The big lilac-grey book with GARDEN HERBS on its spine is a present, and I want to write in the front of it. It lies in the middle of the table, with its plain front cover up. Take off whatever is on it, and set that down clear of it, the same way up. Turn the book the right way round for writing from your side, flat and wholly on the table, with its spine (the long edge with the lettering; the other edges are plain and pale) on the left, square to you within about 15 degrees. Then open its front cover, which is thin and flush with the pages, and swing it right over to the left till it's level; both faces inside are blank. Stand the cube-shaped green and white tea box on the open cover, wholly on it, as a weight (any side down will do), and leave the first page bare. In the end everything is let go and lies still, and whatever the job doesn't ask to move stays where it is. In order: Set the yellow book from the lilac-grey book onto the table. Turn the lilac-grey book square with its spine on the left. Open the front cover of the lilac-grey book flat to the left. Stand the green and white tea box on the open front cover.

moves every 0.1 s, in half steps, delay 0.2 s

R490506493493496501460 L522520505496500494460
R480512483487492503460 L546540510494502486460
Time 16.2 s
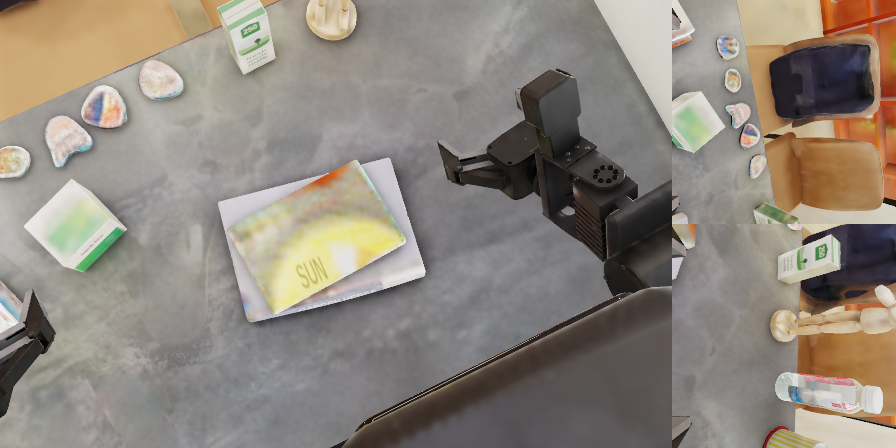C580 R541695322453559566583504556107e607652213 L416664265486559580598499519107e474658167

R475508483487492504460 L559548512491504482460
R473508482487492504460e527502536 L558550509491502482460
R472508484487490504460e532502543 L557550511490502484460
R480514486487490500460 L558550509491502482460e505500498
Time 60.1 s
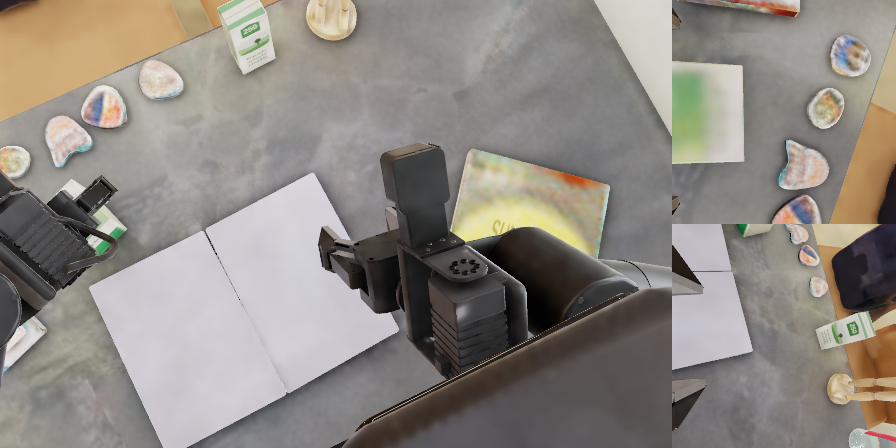C580 R507676284464579549592521532065e609656255 L417712289475594524568500573107e424638196

L495530509498500499460
L501508503498500499460
L503498504500500500460
L504500502500500500471
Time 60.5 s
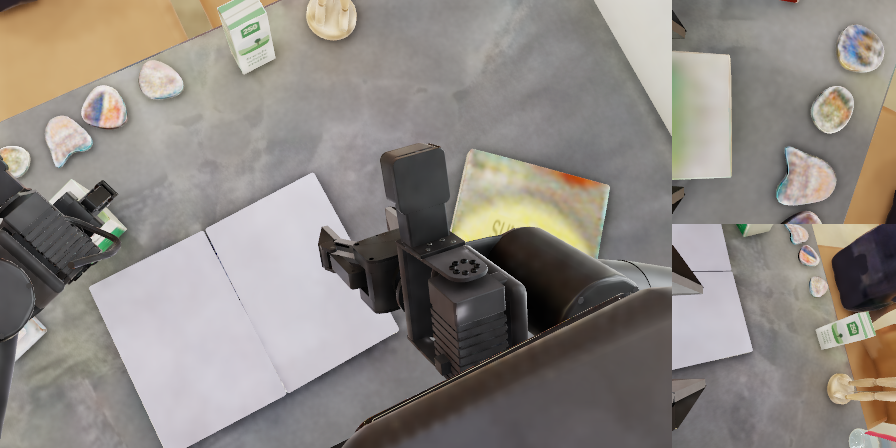C580 R507676284464579549592521532065e609656255 L415719291475594523568500573090e426640200

L504502500500500500475
L504502500500500500475
L504502500500500500475
L504478500
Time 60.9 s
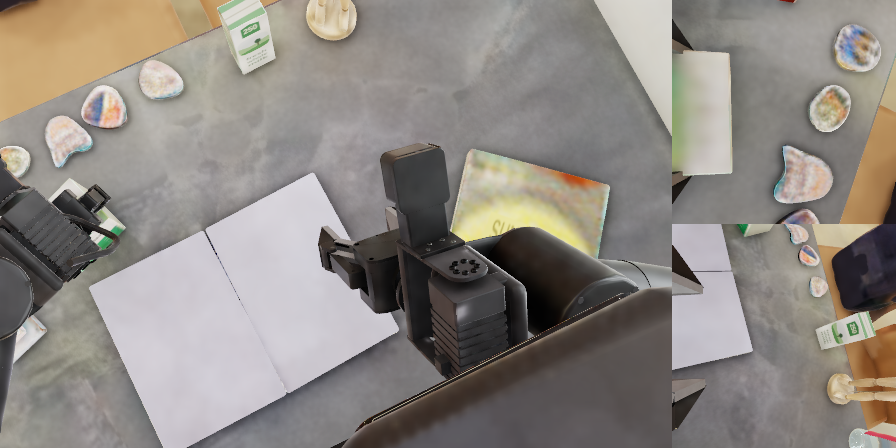C580 R507676284464579549592521532065e609656255 L415719291475594523568500573077e426639200

L504452500
L496434503
L492434503
L494458504
L495482504
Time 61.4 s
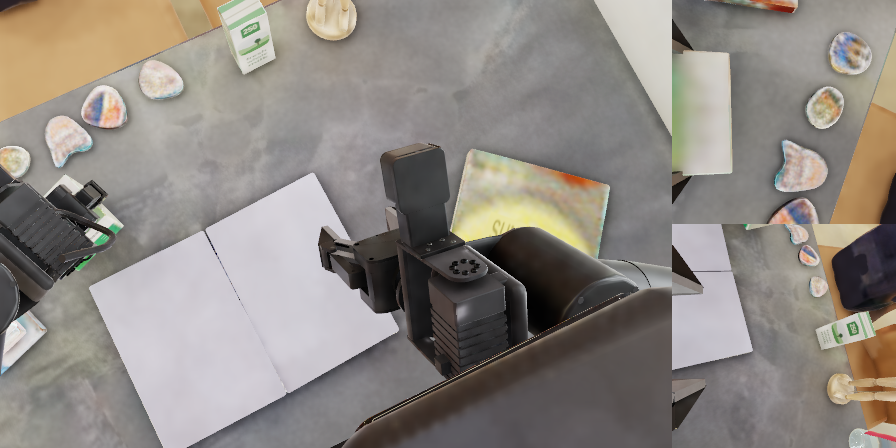C580 R507676284464579549592521532065e609656255 L417711291476594522568500574077e424638198

L497494501
L497496501
L497496501
L497496501
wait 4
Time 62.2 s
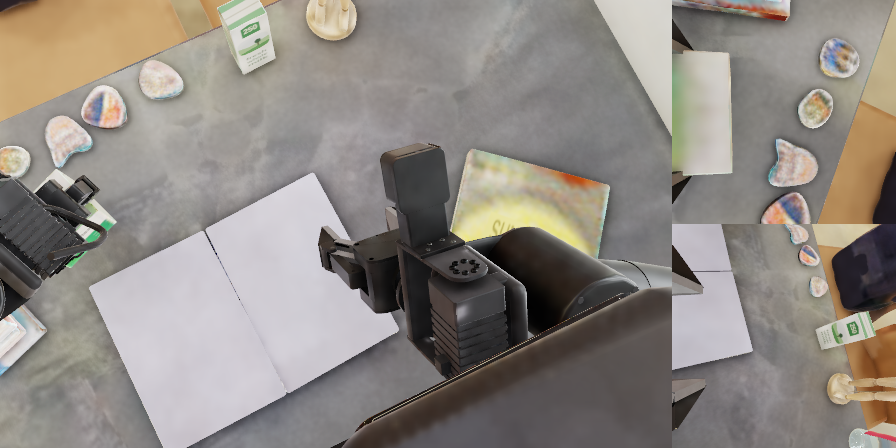C580 R507676284464579549592521532065e609656255 L416707291475594523568500573077e423637197

L522498480500506500490
L543498459500512500490
L555502445498512499490
L534504464498506499490
L534504464500508500490
L543500455500510500490
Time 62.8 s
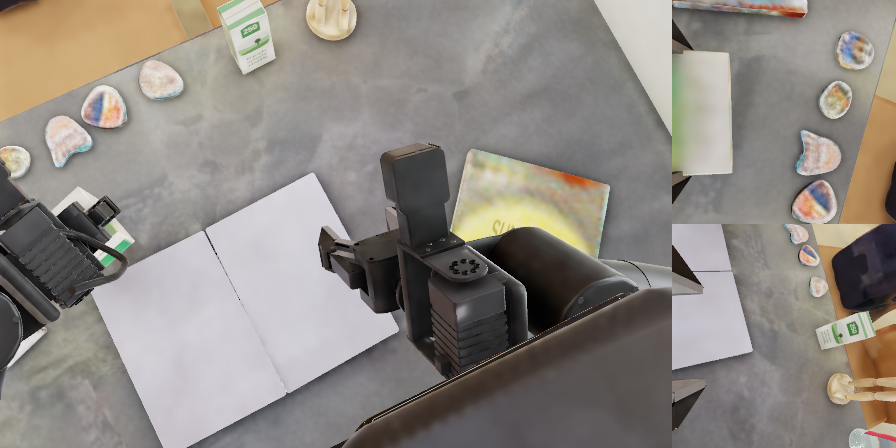C580 R507676284464579549592521532065e609656255 L423706285477594525573500569077e422636191

L555504445498514499490
L532504464498508499490
L532504464500508500490
L545500456500510500490
